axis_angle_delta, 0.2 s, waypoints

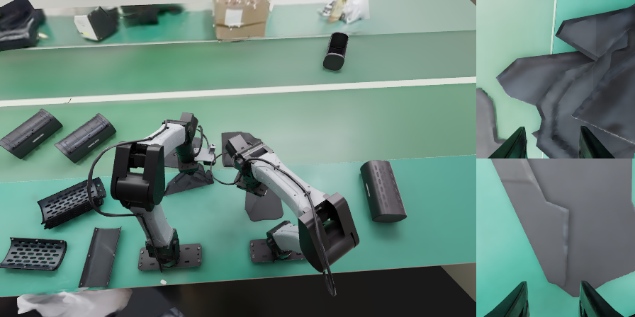R 185 -103 97, 13 -8 -99, -48 -88 1, 37. L 310 121 37, 3 2 -100, -99 -11 -3, 38. Camera -155 -34 854, 52 -3 -85, -6 -100 0

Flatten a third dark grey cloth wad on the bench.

right position: 0.0 0.0 0.0; rotation: 0.15 -0.98 -0.16 0.1; gripper: 3.8
left position: -0.9 -0.1 -0.4; rotation: -0.56 0.81 -0.21 2.3; gripper: 3.8
